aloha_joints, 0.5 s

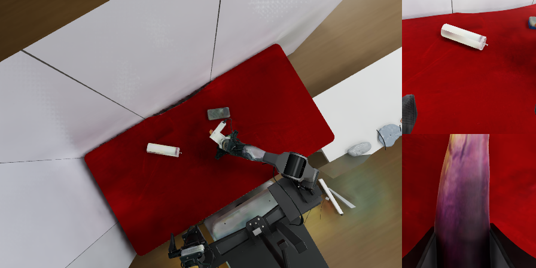R joints 36 117 -77 -8 46 22, 334 -66 71, 14 4 -99, 37 -93 2, 36. L joints -10 0 -29 -3 64 1, 105 281 274, 83 -22 -52, -23 -97 5, 100. Camera 367 50 1423, 5 -3 -100, -52 -86 0
[-0.178, 0.004, -0.507, -0.054, 1.123, 0.025, 1.00, 0.636, 2.046, -1.339, -0.146, 0.805, 0.387, 0.36]

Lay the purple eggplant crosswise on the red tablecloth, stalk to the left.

[-0.178, 0.004, -0.507, -0.054, 1.123, 0.025, 1.00, 0.686, 1.900, -1.084, -0.067, 0.660, -0.022, 0.31]
